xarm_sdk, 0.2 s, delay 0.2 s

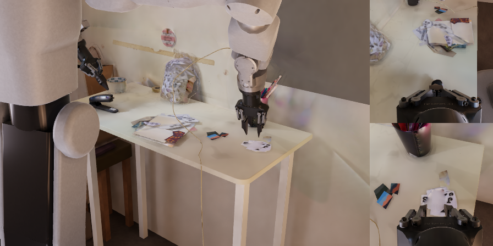R 354 -469 51, 38 3 -92, -1 -100 -4, 35. L 448 100 85, -3 -64 -77, -100 4 0, 0. Camera -837 -779 596, 84 38 -39, 41 -91 0
right.set_servo_cartesian([354.1, -469.5, 50.6, -177.7, -22.4, -1.4])
right.set_gripper_position(291)
left.set_servo_cartesian([448.1, 100.3, 85.1, 179.8, -40.1, -92.0])
left.set_gripper_position(0)

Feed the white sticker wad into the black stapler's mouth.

right.set_servo_cartesian([356.5, -479.4, 49.7, -179.6, -22.2, 0.6])
right.set_gripper_position(297)
left.set_servo_cartesian([447.8, 100.3, 84.9, 179.9, -40.1, -92.1])
